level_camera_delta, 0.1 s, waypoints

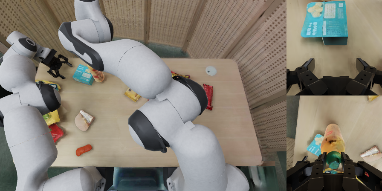R -271 684 471, -24 97 -9, 34 0 -94, 29. L -498 899 517, 58 79 -21, -33 -1 -94, 85. Camera 924, 0 93 36, 100 0 0

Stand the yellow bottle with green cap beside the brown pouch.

R504450498500502500471 L500499499
